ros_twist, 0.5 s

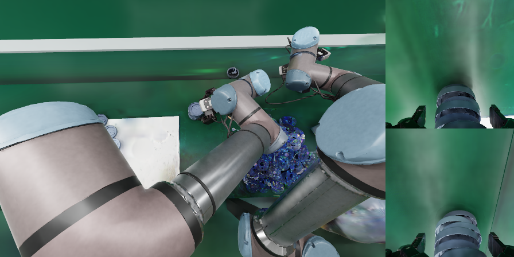R 647 -522 51, -4 -55 -83, 100 -6 0, 88. L 516 -13 50, 7 54 -84, -99 13 0, 87. Camera 233 38 723, 28 -2 -96, -3 -100 1

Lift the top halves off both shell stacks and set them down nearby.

right_twist: {linear: {x: 0.000, y: 0.000, z: 0.019}, angular: {x: 0.00, y: 0.00, z: 0.00}}
right_gripper: {position: 0.060}
left_twist: {linear: {x: 0.000, y: 0.000, z: 0.018}, angular: {x: 0.00, y: 0.00, z: 0.01}}
left_gripper: {position: 0.060}
